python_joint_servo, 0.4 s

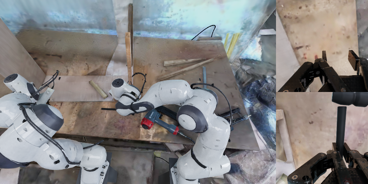R joints 12 24 42 -117 -22 134 -27, 364 162 129, -1 0 -100, -100 -3 1, 15. L joints -3 -10 55 -137 9 131 -37, 296 679 202, 0 -2 -100, -99 17 -1, 46. Camera -116 17 1141, 54 3 -84, 8 -100 1
right.servo_j([0.209, 0.416, 0.726, -2.049, -0.381, 2.342, -0.477])
right.gripper.move(0.015)
left.servo_j([-0.050, -0.167, 0.952, -2.396, 0.151, 2.284, -0.647])
left.gripper.move(0.046)

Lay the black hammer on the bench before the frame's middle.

right.servo_j([0.366, 0.564, 0.680, -1.859, -0.456, 2.266, -0.360])
right.gripper.move(0.000)
left.servo_j([-0.005, -0.127, 0.958, -2.358, 0.126, 2.286, -0.558])
left.gripper.move(0.088)
